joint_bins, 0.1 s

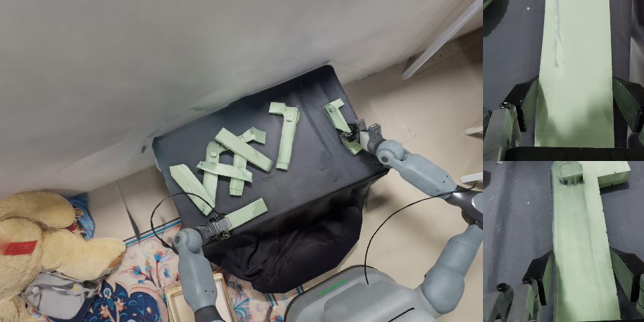R joints 8 25 -52 87 107 -31 25, 667 -373 23, 67 6 -74, -2 -99 -10, 54. L joints -51 -41 116 -70 -61 -10 62, 528 279 18, 0 -53 -85, -100 0 -1, 65. Camera 491 239 1496, 17 -9 -98, -46 -89 0

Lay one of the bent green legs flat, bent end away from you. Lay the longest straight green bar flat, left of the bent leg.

129 128 127 128 128 128 128 33 128 128 128 128 128 128 128 63
